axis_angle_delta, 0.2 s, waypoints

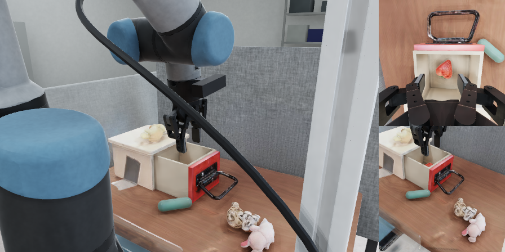R 381 74 117, 13 0 -99, -99 5 -13, 51. Camera -158 -280 354, 80 52 -30, 55 -84 0

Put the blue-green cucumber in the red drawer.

position: -0.3 -0.2 0.2; rotation: -0.28 -0.16 0.95 1.7; gripper: 5.1
